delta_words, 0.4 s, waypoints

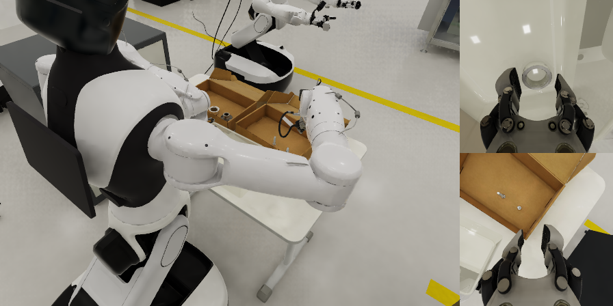R 276 704 841, 8 85 52, 99 0 -16, 33. L -117 858 854, 5 98 -19, -75 -9 -66, 64. Camera 879, 0 69 72, 100 0 0

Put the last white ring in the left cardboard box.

R right 0 tipaway 0 open 1 L right 0 close 54
